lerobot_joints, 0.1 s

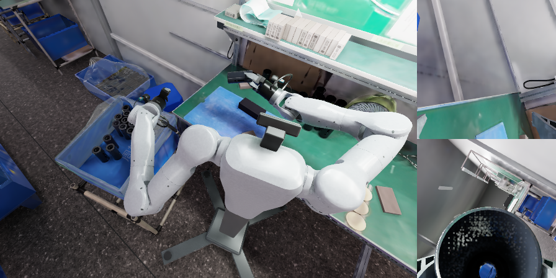R joints -173 59 156 -102 156 -10 25, 444 174 292, 30 95 11, 48 -5 -88, 52. L joints 144 -67 -160 -127 -132 32 29, 281 524 178, 91 19 -37, 42 -37 83, 75. Camera -295 42 860, 51 23 -83, 40 -92 0
{"right_j1.pos": -172.6, "right_j2.pos": 59.2, "right_j3.pos": 156.5, "right_j4.pos": -102.5, "right_j5.pos": 155.9, "right_j6.pos": -10.2, "right_j7.pos": 25.1, "right_grip.pos": 62, "left_j1.pos": 143.8, "left_j2.pos": -67.0, "left_j3.pos": -160.3, "left_j4.pos": -126.6, "left_j5.pos": -131.6, "left_j6.pos": 31.7, "left_j7.pos": 28.7, "left_grip.pos": 91}

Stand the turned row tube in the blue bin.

{"right_j1.pos": -175.9, "right_j2.pos": 68.8, "right_j3.pos": 153.1, "right_j4.pos": -92.9, "right_j5.pos": 158.2, "right_j6.pos": -10.8, "right_j7.pos": 40.0, "right_grip.pos": 42, "left_j1.pos": 141.0, "left_j2.pos": -66.7, "left_j3.pos": -157.7, "left_j4.pos": -127.0, "left_j5.pos": -135.9, "left_j6.pos": 36.6, "left_j7.pos": 21.6, "left_grip.pos": 92}
